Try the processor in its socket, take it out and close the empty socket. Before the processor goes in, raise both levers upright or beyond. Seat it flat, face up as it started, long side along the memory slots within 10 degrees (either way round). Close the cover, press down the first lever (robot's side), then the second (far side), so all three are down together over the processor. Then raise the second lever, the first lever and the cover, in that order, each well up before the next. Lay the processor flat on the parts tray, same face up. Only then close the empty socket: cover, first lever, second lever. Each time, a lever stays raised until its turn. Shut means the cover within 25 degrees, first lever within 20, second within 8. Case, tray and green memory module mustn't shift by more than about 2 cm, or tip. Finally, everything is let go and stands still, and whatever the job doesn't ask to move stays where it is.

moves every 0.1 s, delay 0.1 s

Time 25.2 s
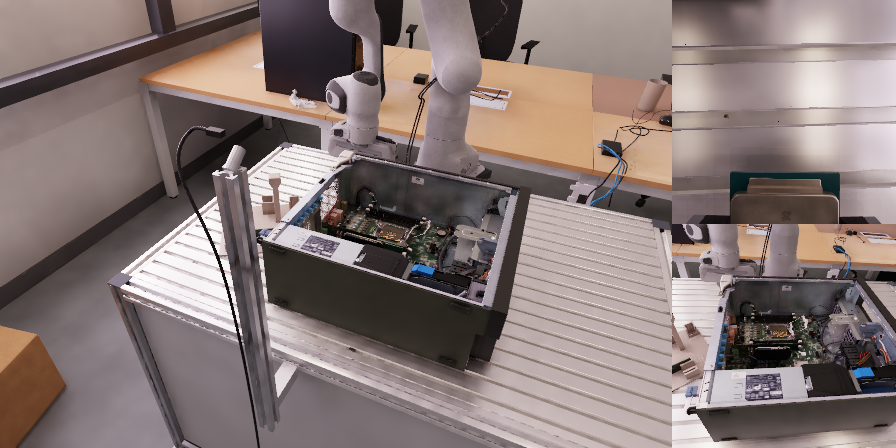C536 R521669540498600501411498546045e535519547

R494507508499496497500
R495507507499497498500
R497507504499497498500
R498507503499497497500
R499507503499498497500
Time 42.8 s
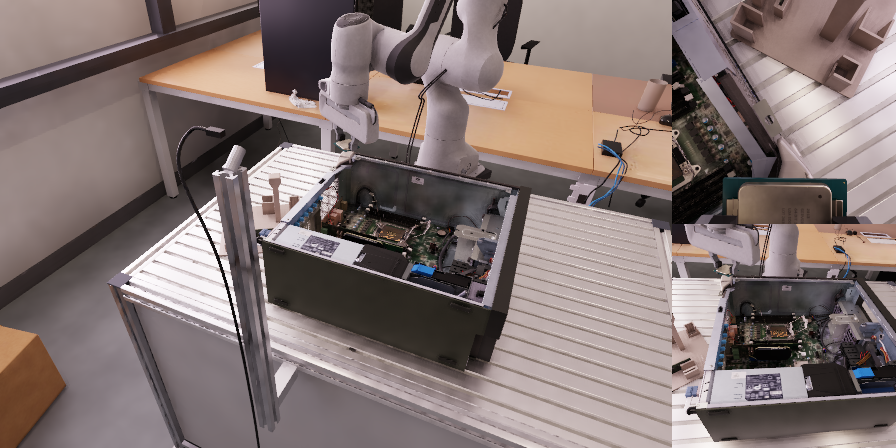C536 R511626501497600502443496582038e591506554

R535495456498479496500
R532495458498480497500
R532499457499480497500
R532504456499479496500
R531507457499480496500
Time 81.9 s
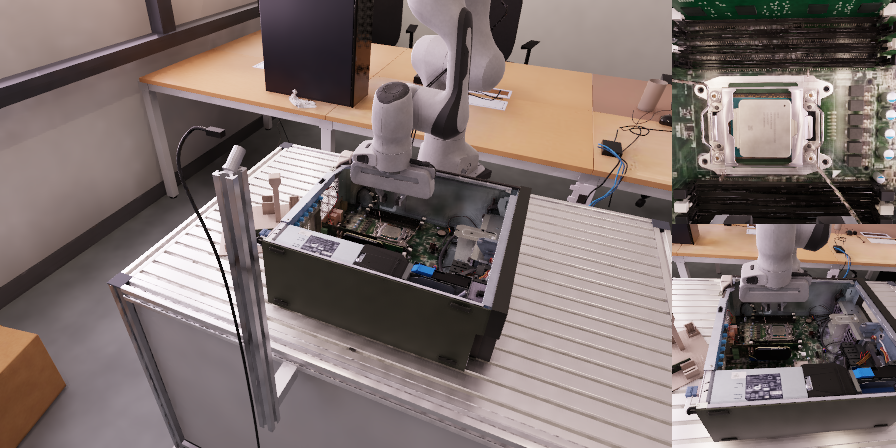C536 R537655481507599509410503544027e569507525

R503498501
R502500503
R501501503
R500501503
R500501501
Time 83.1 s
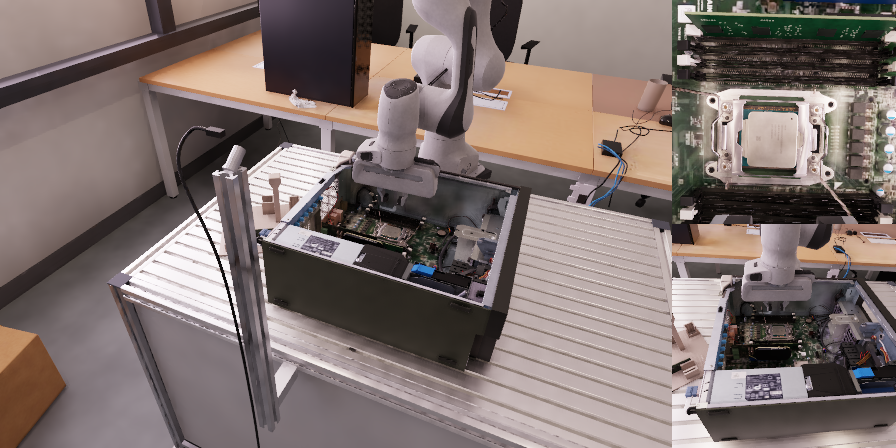C536 R538654478501600503408500539031e570507525

R500523477492481504523
R498523475493479503513
R497526476494481503524
R496527479495485503514
R496528484497488502509
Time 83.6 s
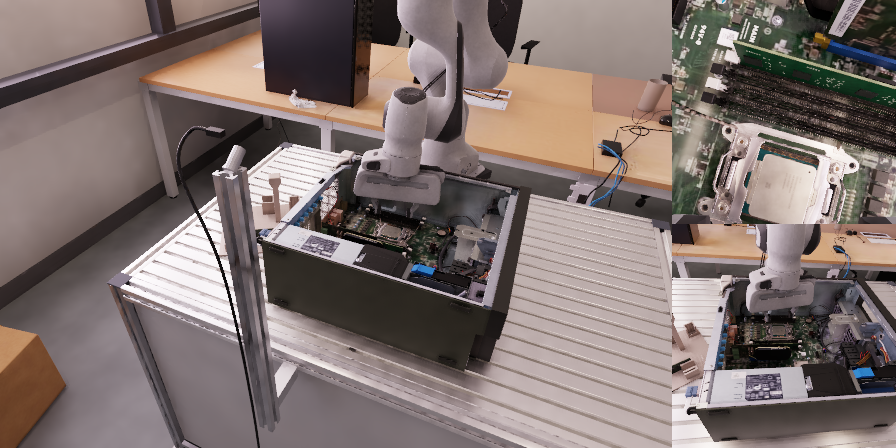C536 R538658471495600492401496515067e562510517

R496527488497492501506
R494524491497494499506
R494521493497495498505
R493518495497497498500
R495516494496498495500
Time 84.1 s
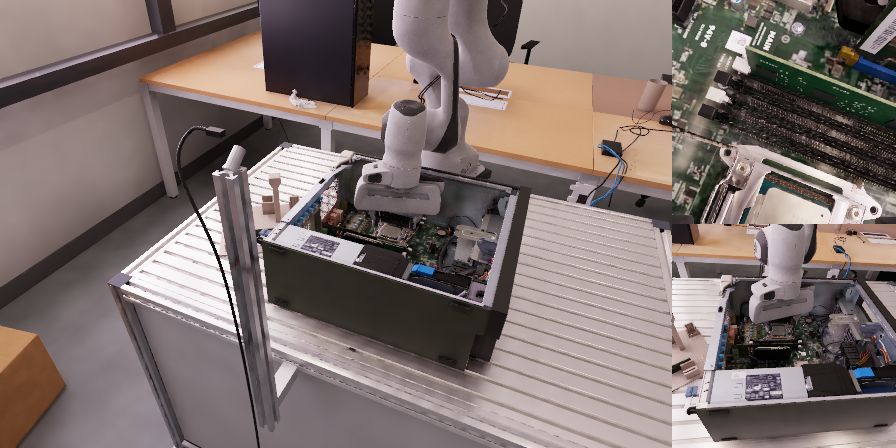C536 R538664468495599488400496507076e558515506

R497516492495498493500
R497515491494499491500
R496513493495500493500
R498511494496501495500
R501509494497501497500
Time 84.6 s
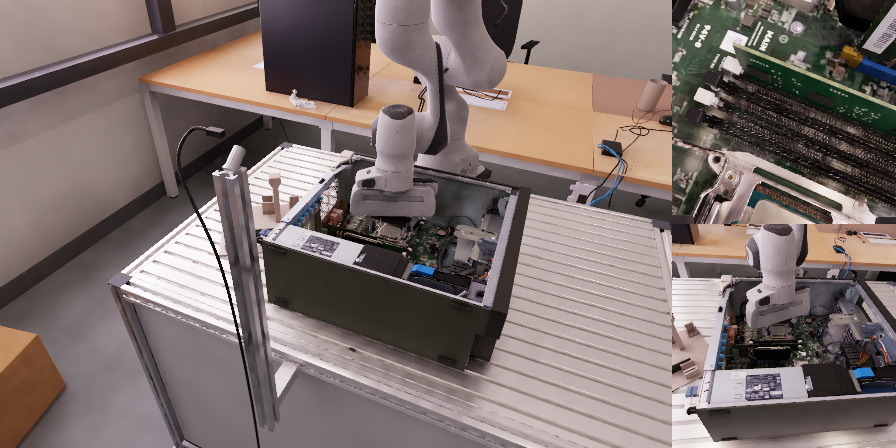C536 R536667467501599484400502505076e550518507

R504507493498500497500
R503507493498500497500
R502506494
R500506496
R499505498
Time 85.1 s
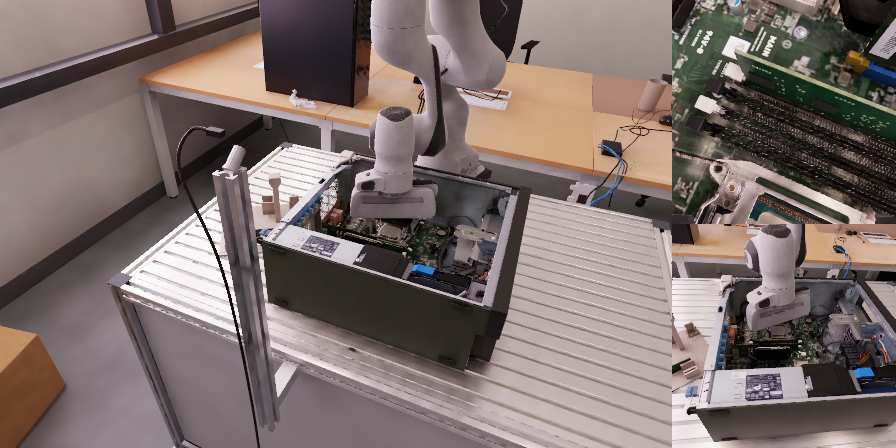C536 R537668466503598483400504504076e547520506

R500503499
hold
hold
hold
hold
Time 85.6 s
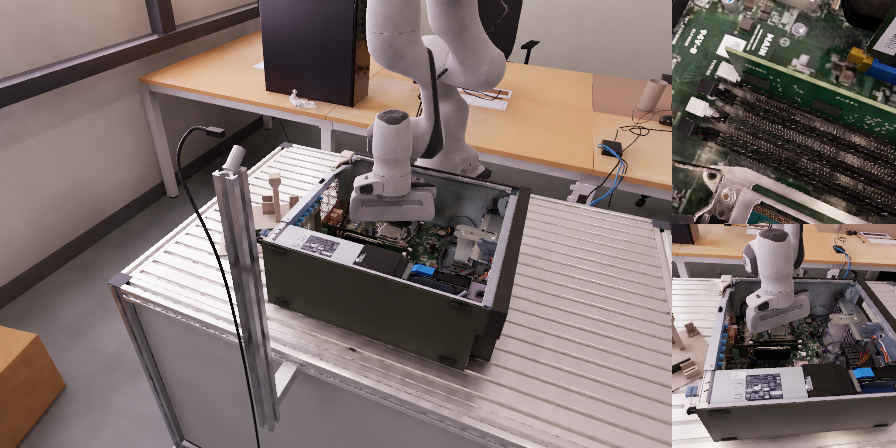C536 R537669466504598482400505505076e545521505

hold
R499498501
R499498501
R499498501
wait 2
R500500500
R500501501
R500503501
R500504501
R500505501
R500507501
R500507501
R501507501
R501507501
R501507501
R503506501
R504506501
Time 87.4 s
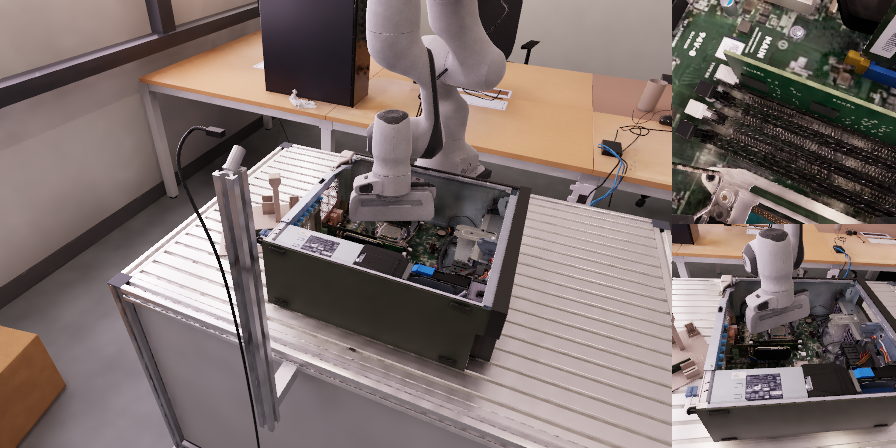C536 R536669465504598481400505505076e545521505

R506505501
R507504502
R507503502
R507502503
R506502503
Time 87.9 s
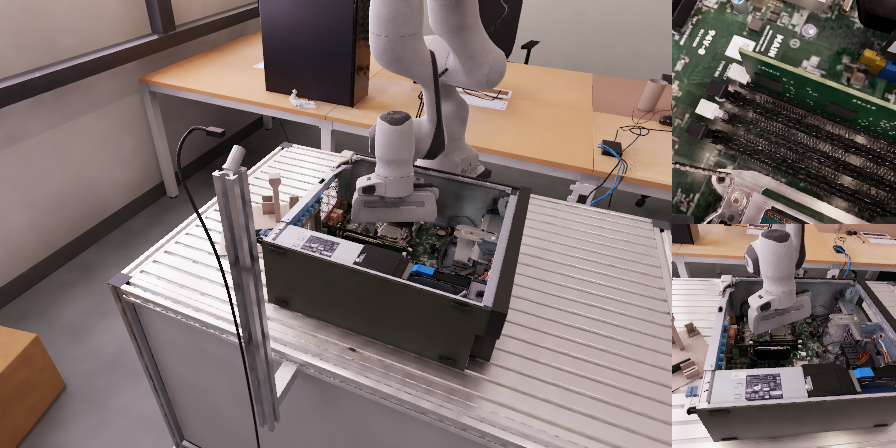C536 R538670465504598481400505505076e546522504

R504502503
R502502503
R502502503
R502502503
R502502503
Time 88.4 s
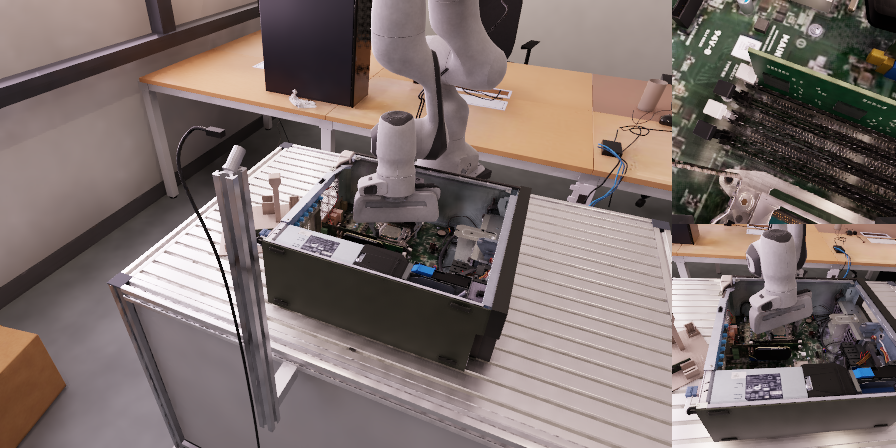C536 R539670465504598481400505505076e547522503

R502502503
R502502503
R501502503
R501502503
R501502502
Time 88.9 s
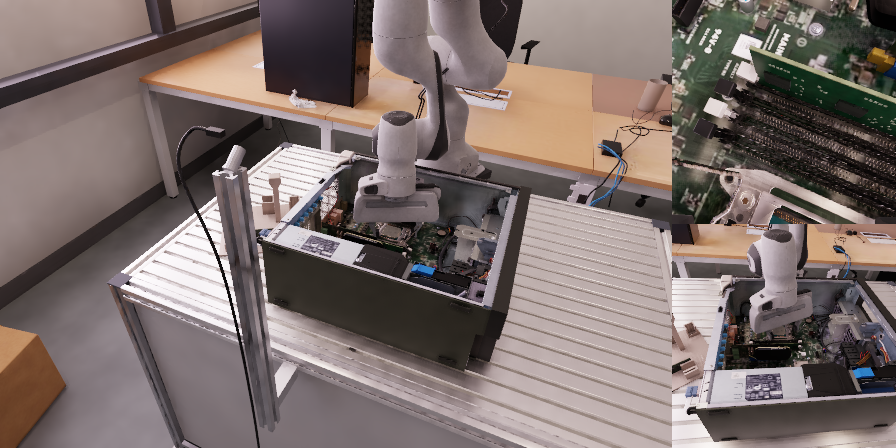C536 R539670465503598481400504505076e547522502

R501502502
R501502502
R501502502
R501502502
R501502502
R501502502
R501502502
R499500502
R497499502
R496498502
R494496502
R492496502
R490495502
R490496501
R491496500
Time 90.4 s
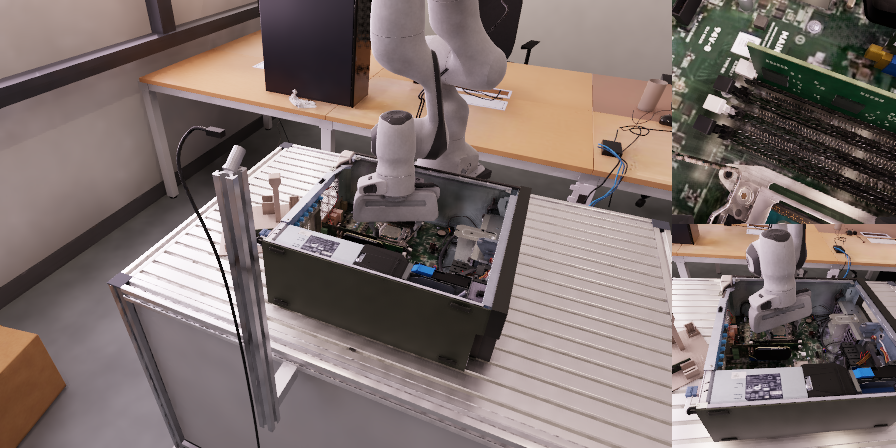C536 R539670466504598481400505505076e546522503

R492496499
R492496498
R492496498
R492496498
R493496498
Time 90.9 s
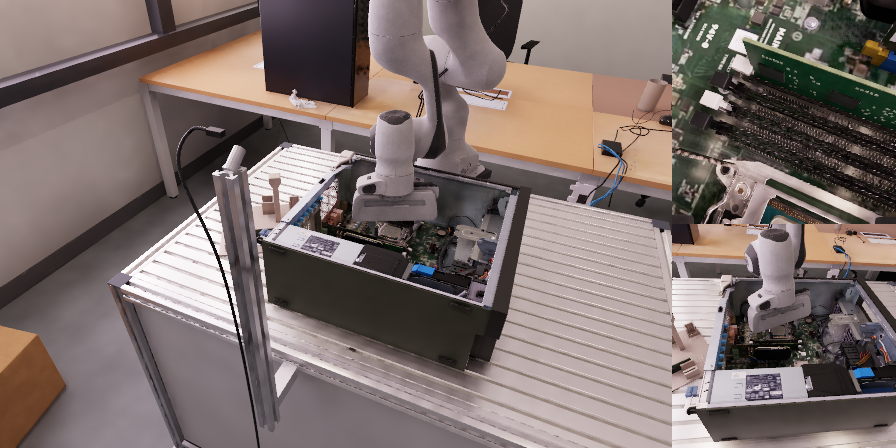C536 R539670466505598481400506505076e546522504

R494496497
R496495494
R499495493
R501495494
R502497497
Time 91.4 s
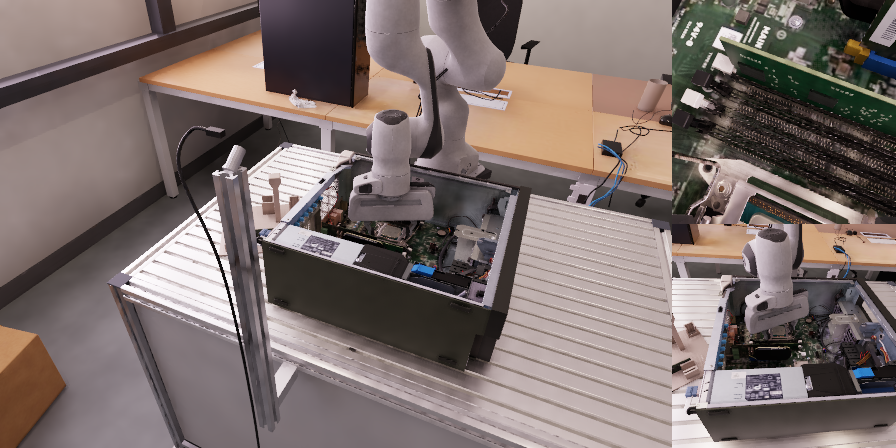C536 R536669466504598482400505505076e545521506

R502498499
hold
R502500501
R502500501
R502500501
R502500501
R501500501
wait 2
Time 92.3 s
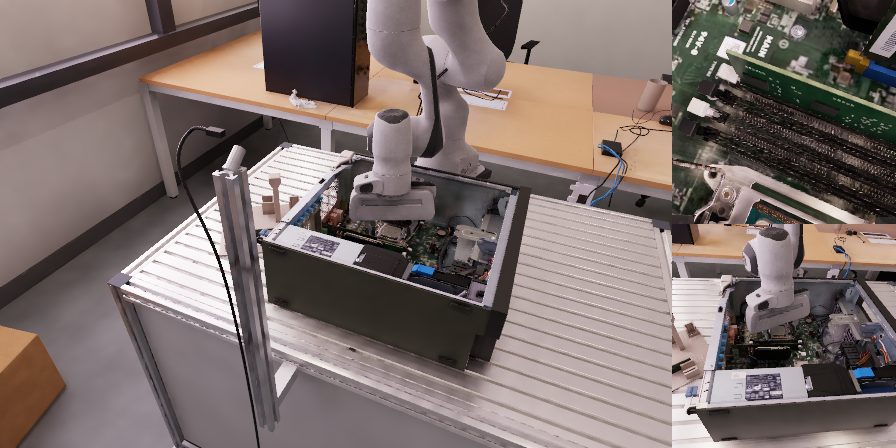C536 R537669466504598482400505505076e545521506

hold
R500501500
R500503500
R500504500
R500506500
R499507501
R498508501
R498508501
R498508500
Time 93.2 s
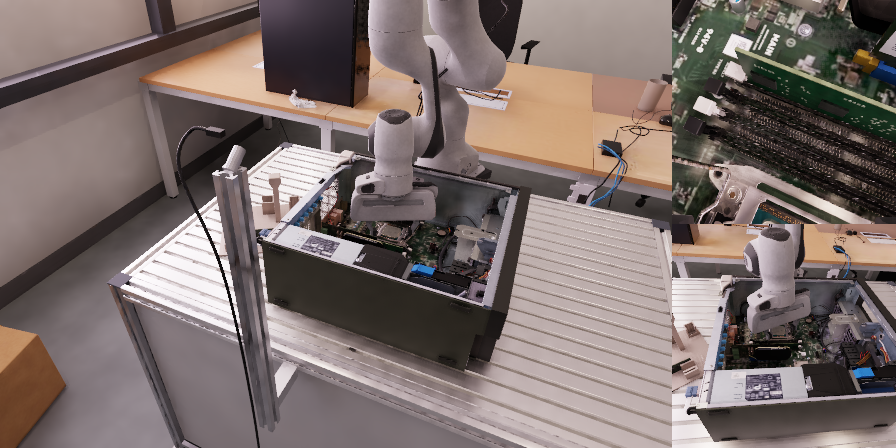C536 R537669466504598483400504504076e546521505

R498508500
R498507500
R499507500
R501506500
R504505499
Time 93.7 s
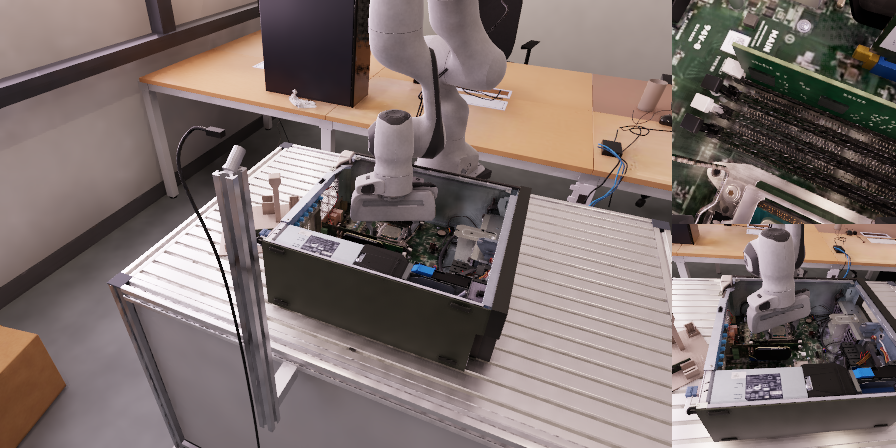C536 R537669466503598483400504505076e546521504

R505504500
R506502500
R507501500
R507501501
R507501501
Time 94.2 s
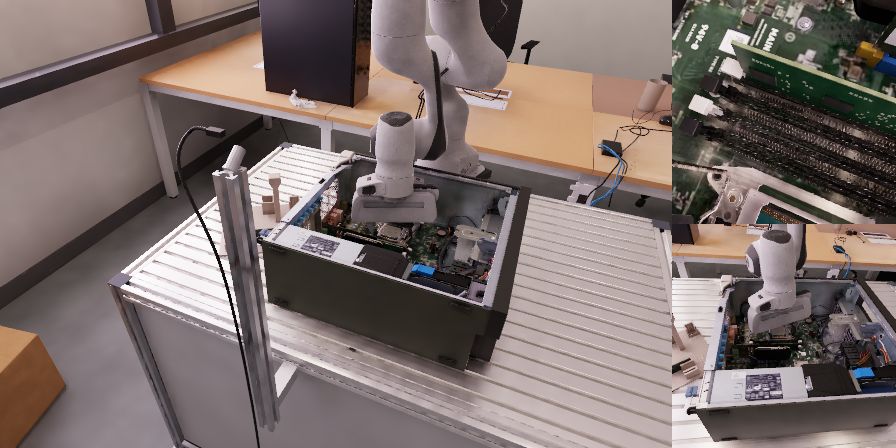C536 R538670466503598483400504506077e547522503

R507501501
R507501501
R507501501
R507501501
R506501501
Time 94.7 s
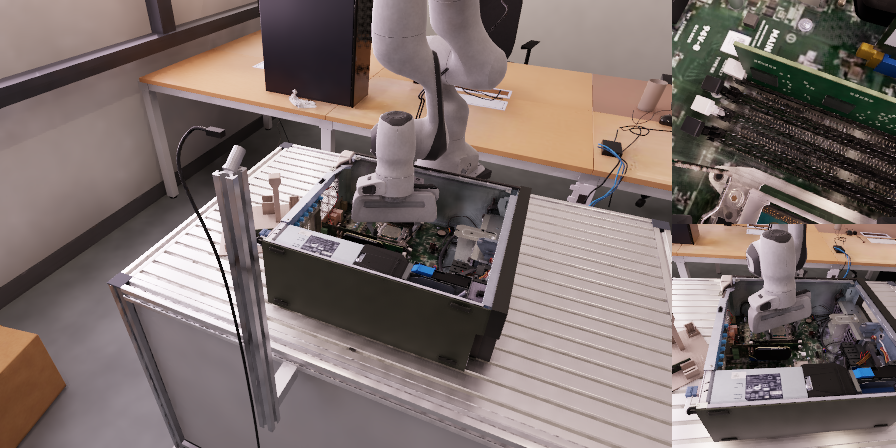C536 R538670466503598482400504506078e547522502

R506501501
R506502501
R506502501
R506502501
R506502501
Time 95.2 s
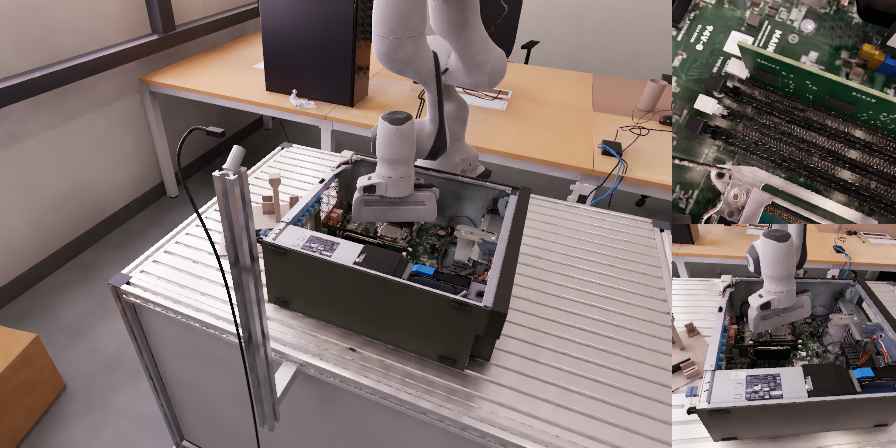C536 R538670466503598482400504505078e547522502

R506502501
R506500501
R506498501501499500500
R507496501
R507494501501500501500
R508491501
R509489501502500501500
R509486501502499502500
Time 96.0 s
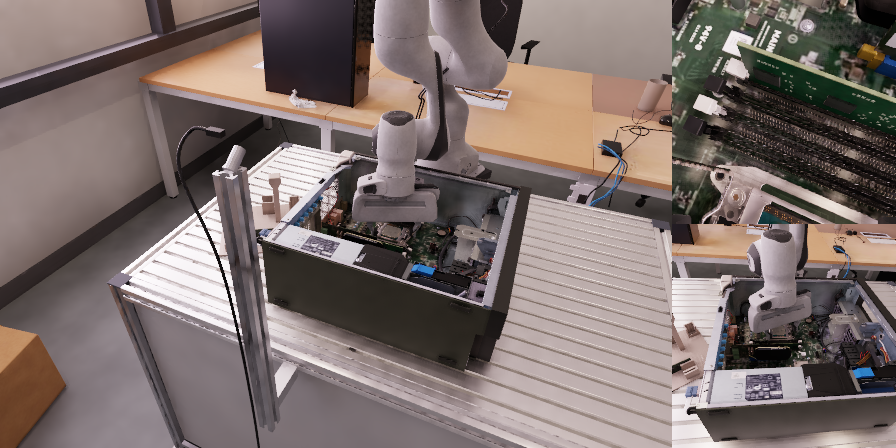C536 R538670466502598482400503506078e549521502

R510484501503499502500
R512483501503499503500
R513483500504499503500
R515483500504499503500
R516483499504499503500
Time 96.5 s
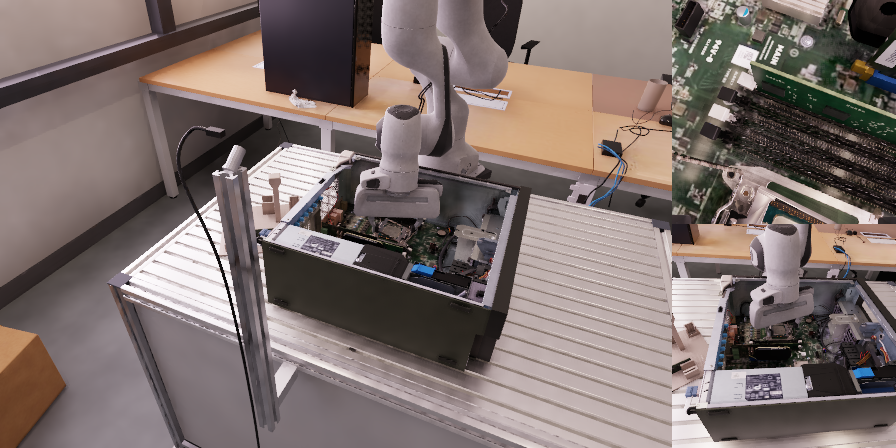C536 R539666465499598482400500506078e553518504

R518483498504499503500
R519484498504499503500
R521485497504499502500
R522486496504499502500
R524488496504499501500
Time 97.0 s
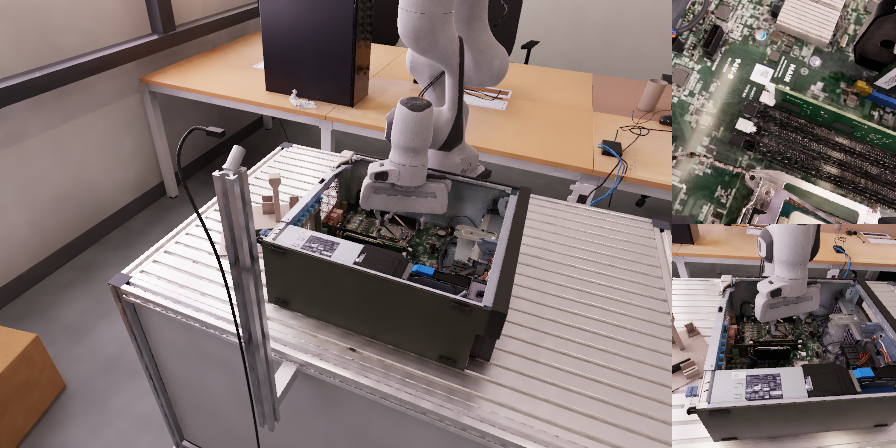C536 R541661464495599484400496506078e561514508

R525489495503499500500
R526491494503500499500
R527493493503501498500
R527497492504501498500
R526500493504501498500
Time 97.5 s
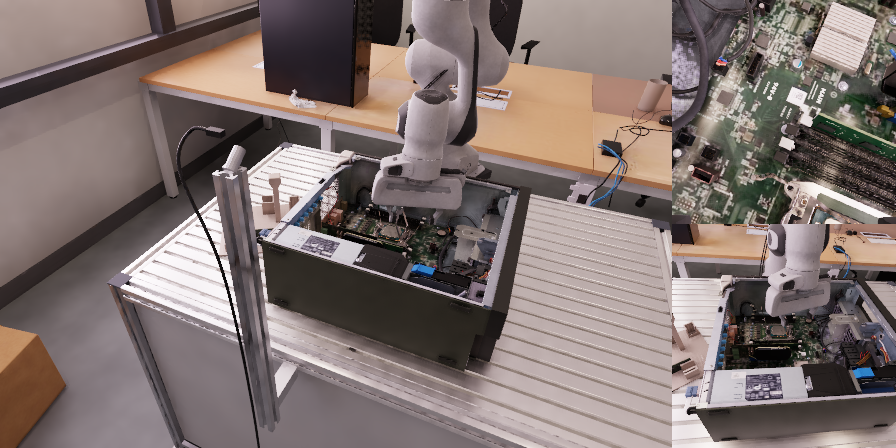C536 R548656461494598483400495505078e567511513

R517504495504502498500
R507506497505503499500
R499505499505504499483
R494504498504504500483
R486497501505508499479
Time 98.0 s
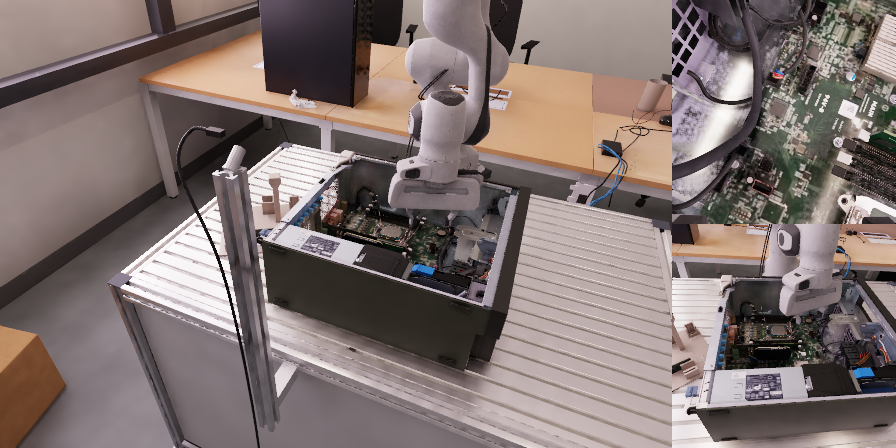C536 R558656459497599484400498502059e569510513

R481490504507512499490e500493521
R472490510511517498491
R462489515513520497509
R454494519511522498500
R452499519508522499500
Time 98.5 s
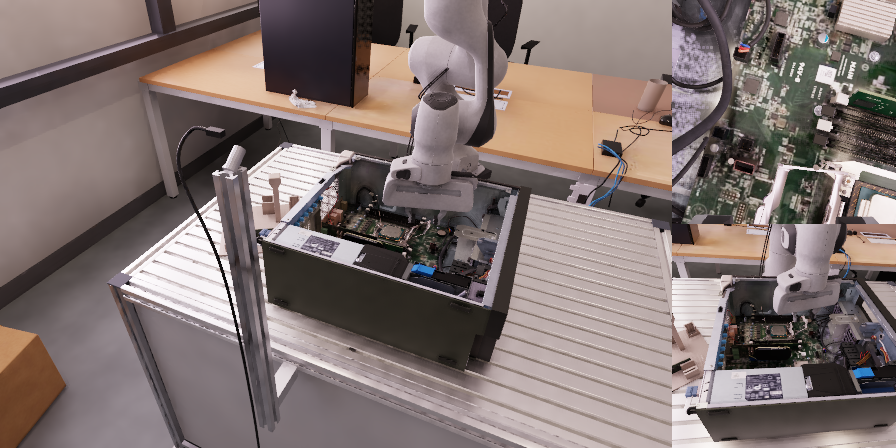C536 R553656463500600494402501519043e568509516

R460501515505517499500
R463508514504515500500
R467512511503513500500
R471514509502511500500
R476517504501508500500
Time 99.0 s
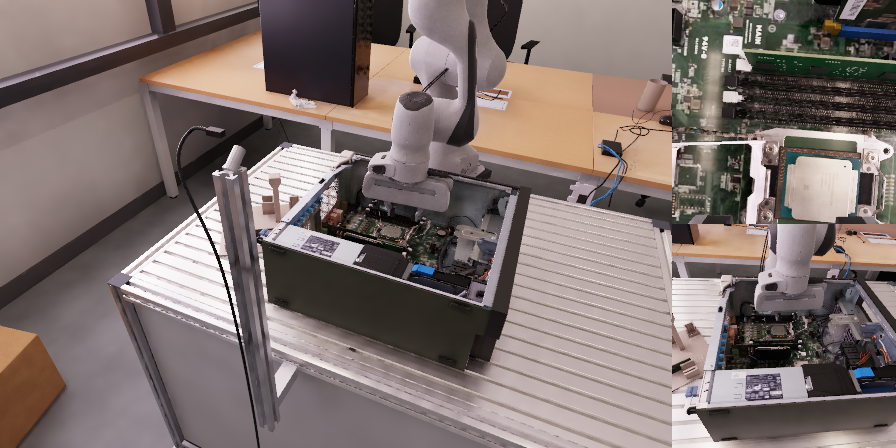C536 R543658470500600499407500537043e564510517

R481518500500505500500
R485518497500504500500
R488516495500503500500
R489511494
R489509494
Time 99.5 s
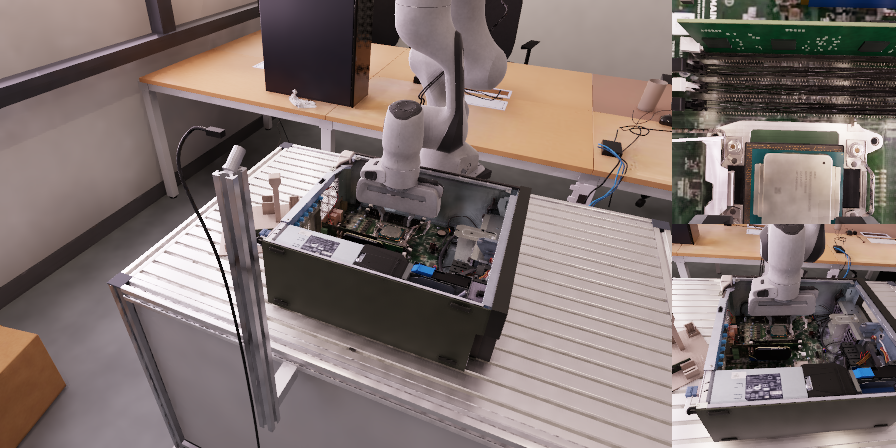C536 R540664472501600499409501541043e558513512

R489508494
R489508495
R489509495
R489509495
R489507494
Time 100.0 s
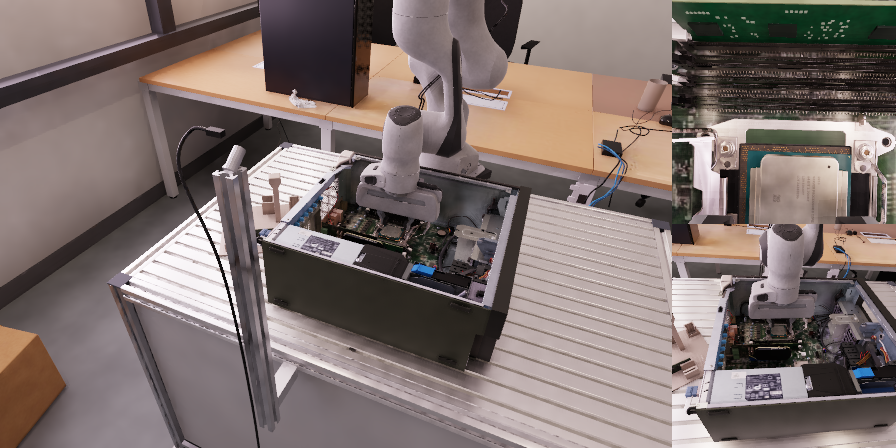C536 R540667473501600499409501541043e556515508

R489504494
R489502493
R489500493
R489499494
R489499494
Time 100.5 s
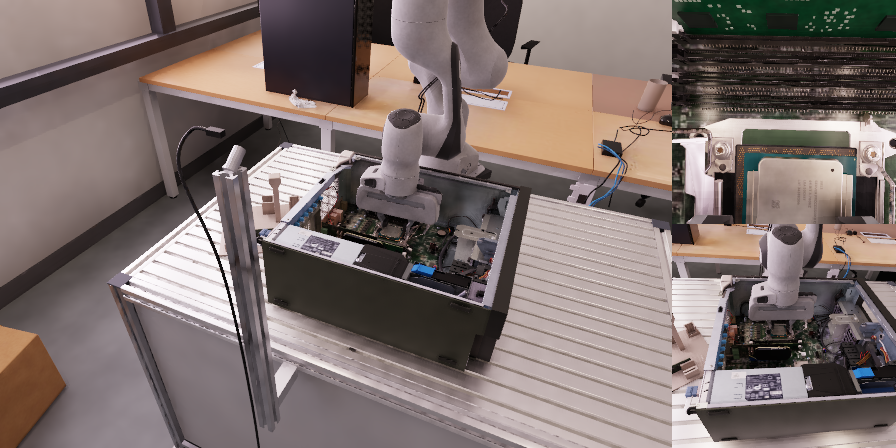C536 R540669473501600500409501541043e555517506

R490500495
R493501497
R496501499
R498501501
R499500502
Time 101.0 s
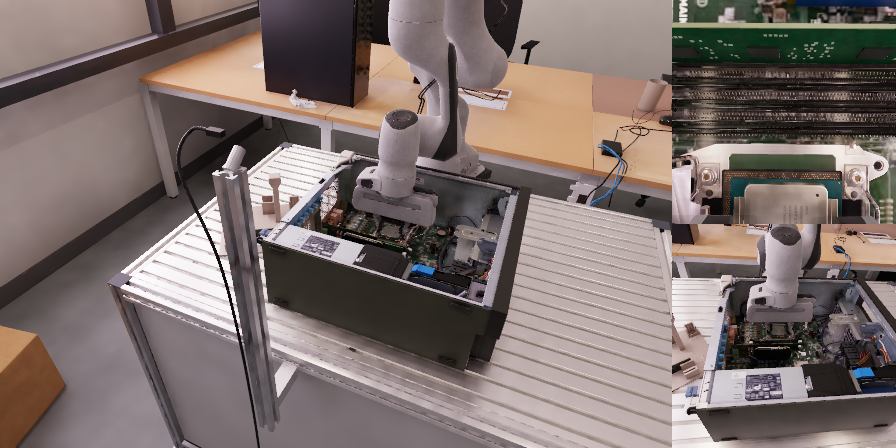C536 R537669471500600499409500542043e555517505

R499499502
R499499502
hold
hold
R501498500
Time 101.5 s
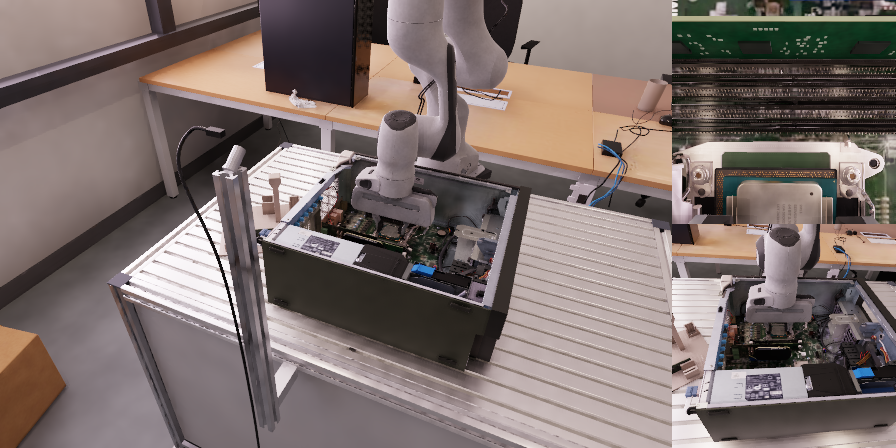C536 R537669471500600500410500543043e554517505

R501498499
R501498499
R501498499
R501498500
hold
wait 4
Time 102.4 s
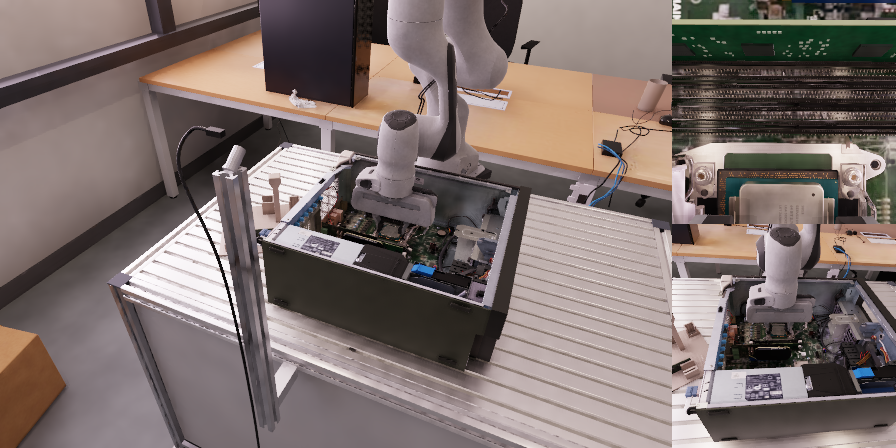C536 R537669471500600499409500542043e554517506

hold
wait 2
R501501502
R501503501
R501504501
R501505500
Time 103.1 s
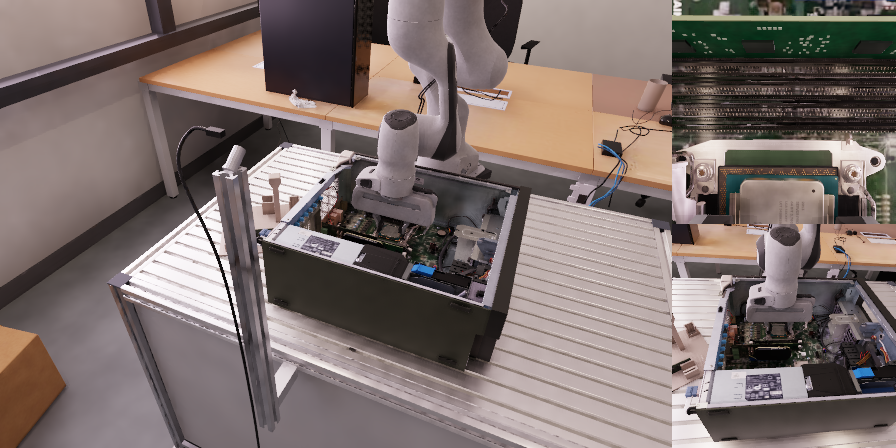C536 R537669471500600500409500542043e555517506

R501506500
R501507500
R501508500500501501500
R501509500
R501509499
R500508498
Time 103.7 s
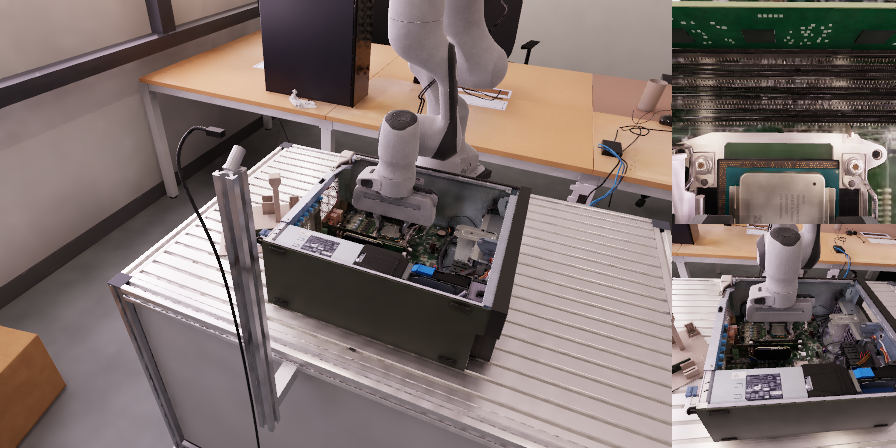C536 R538669472500600501409500542043e555517505

R500508498
R499507497
R499507497
R500507497
R500506497
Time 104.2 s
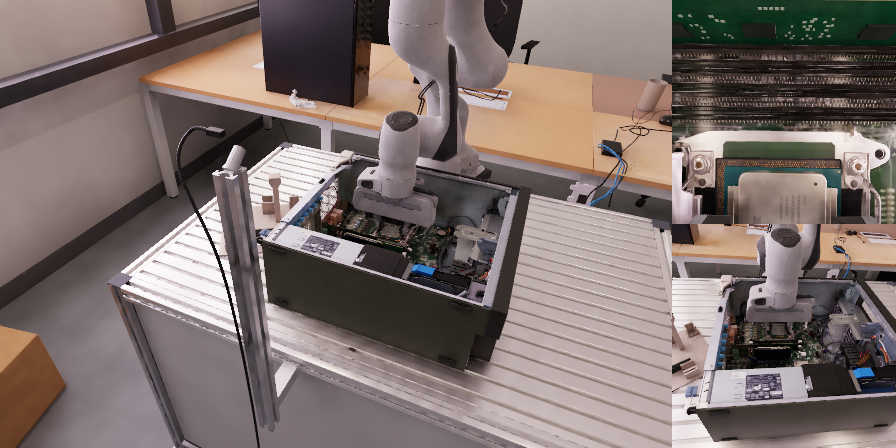C536 R538670472500600500409500542043e555517504

R499504497
R499502497
R499502497
R499502498
R499502498
R499502498
R499502498
R499502498
R499502498
R499502498
R499502498
R498501498
R497501498
R497501499
R496501499
R496501499
R496501499
R496501499
R496501499
R496501499
R496501499
R496502499
R496502500
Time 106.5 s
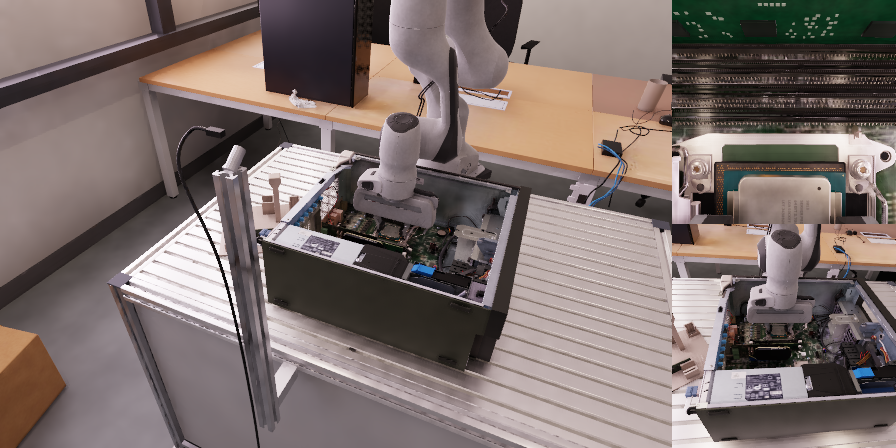C536 R538671472499600500410500543043e555518503

R497502500
R497502500
R497501500
R497501500
R497501500
R497501500
R497501500
R497501500500500499495
R497502500500500499495
R497502500500500499493
R497501501500500499493
R498501501501500499495
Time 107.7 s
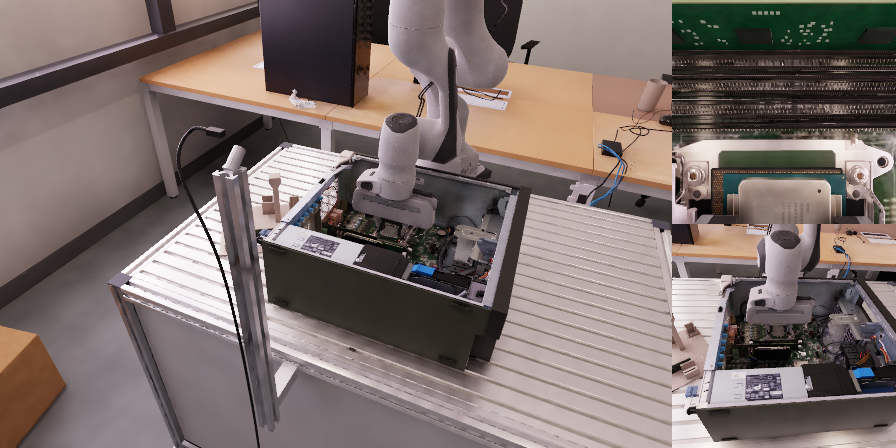C536 R537671472499600499410500543038e554518503

R498501502501500500495
R500497502501500500506
R501492502
R502486502
R502480503
R501466503
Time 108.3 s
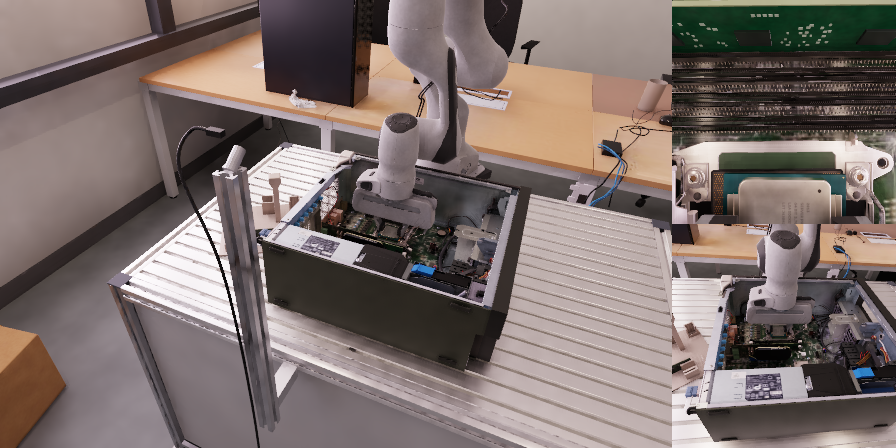C536 R537671471500600499410500544038e555518504

R501453505
R500435506
R500423510500497501500
R497414516501493502500
R495411521501490503500
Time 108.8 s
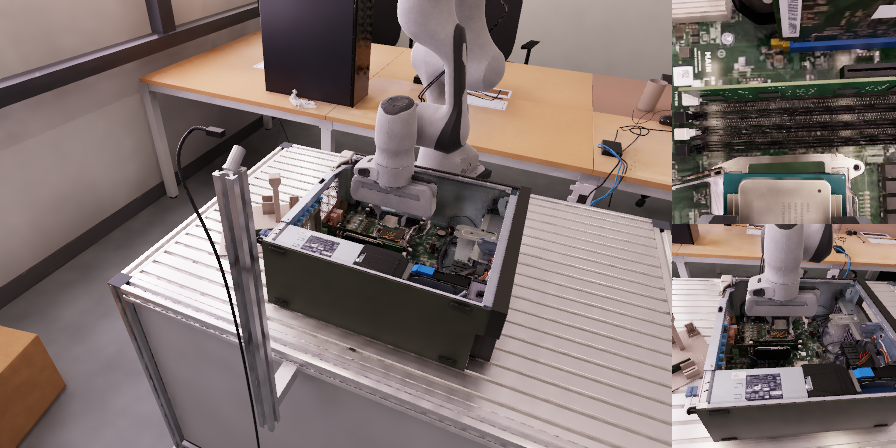C536 R536657467503600499412503547038e562511517

R498432523501491504500
R489441527501486504500e572495560
R481449532501480503500e558500550
R471457533502475502500
R464462531502473501500
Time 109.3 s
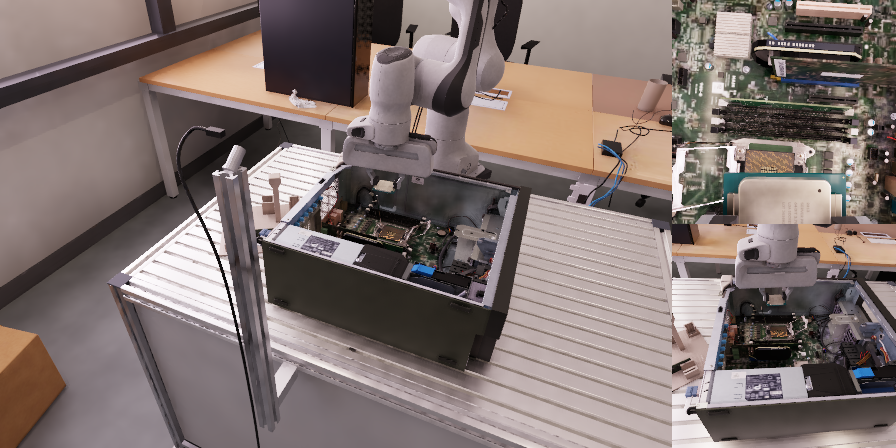C536 R530634470501600498406501533038e584505536

R474473525502479501500
R474481522503478501500
R474486520503475501500
R469489518503472501500
R465492517503471500500
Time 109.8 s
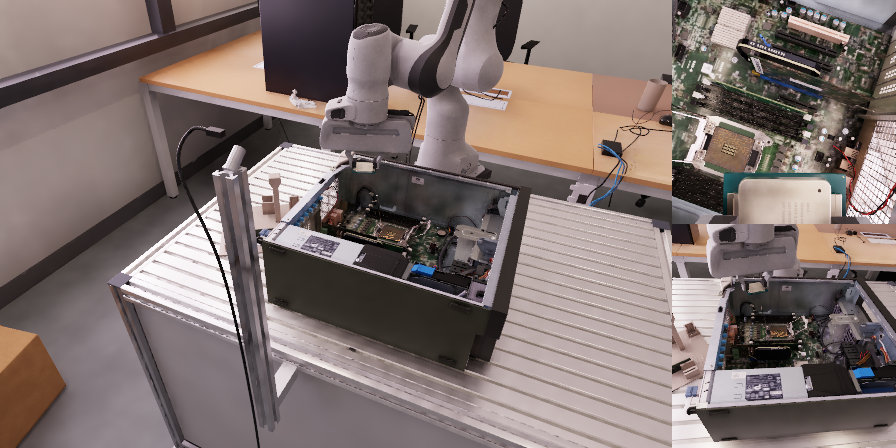C536 R518626475500600497400500507038e586505541

R463496515504470500500
R463499513504470499500
R463501511504469499500
R463501510504469499500
R463500510504469499500
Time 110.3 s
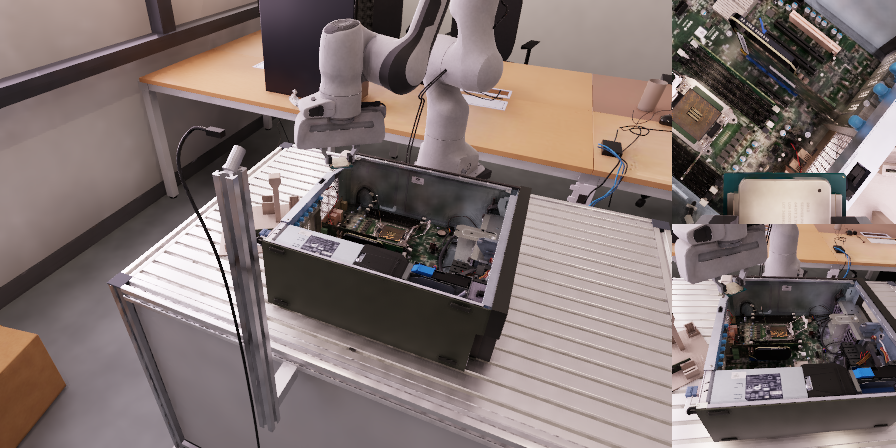C536 R504625477499600497404498474038e579505538

R463500510504469499500
R463499510503469499500
R463499510503469499500
R462500510503469500500
R462501510504469500500
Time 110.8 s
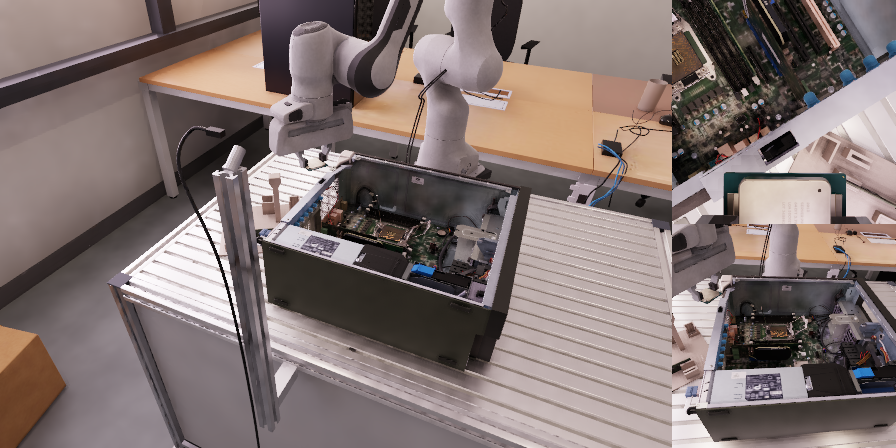C536 R488626478499600497418498442038e568506533

R461503509504469499500
R461504508503469499500
R460505508503469499500
R459506508503469499500
R459507507503469499500
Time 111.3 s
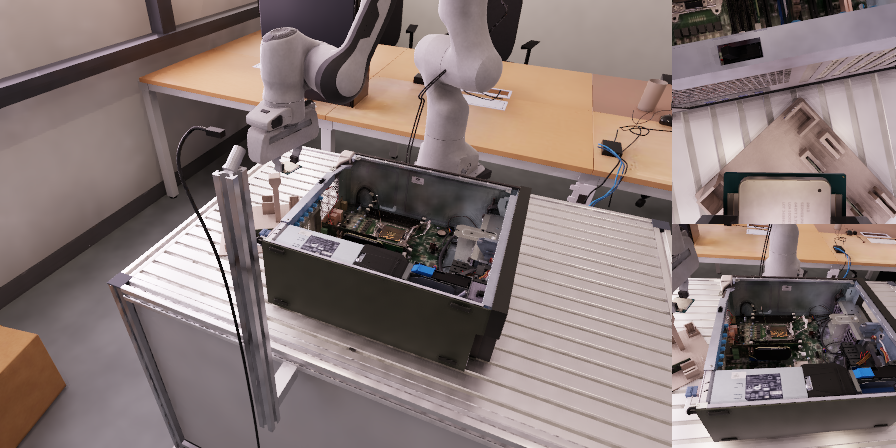C536 R473630480499600498443498418038e557509527

R458507507502469499500
R458507506502470498500
R458506506502470498500
R471502504501478498500
R473500502501479498500
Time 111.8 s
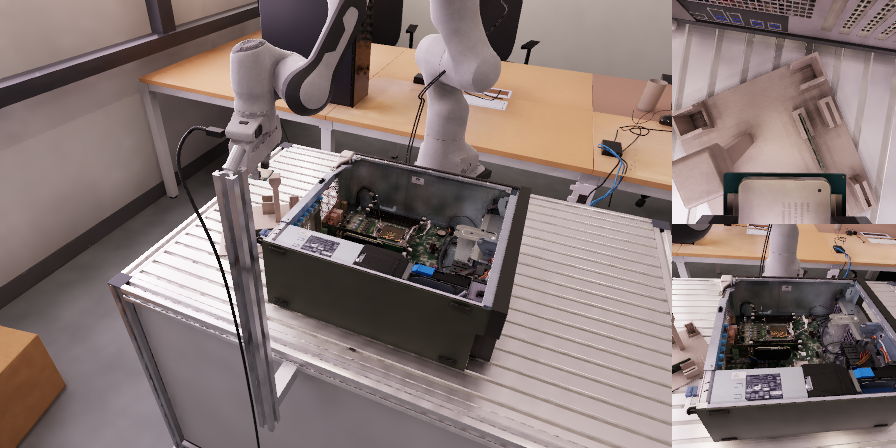C536 R457635482499600499474499403038e545515522

R477498501501480498500
R478496500500481498500
R485493500500485498500
R487493501500487498500
R490492501500488498500
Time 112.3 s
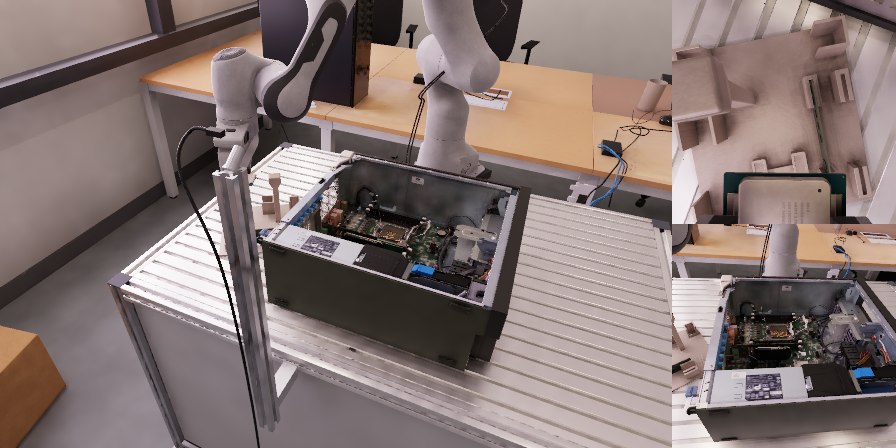C536 R447639483499600500493500400038e537520520

R491491501500488498500
R492490501500489498500
R493489501500490498500
R493489501500490498500
R493488501500490499500
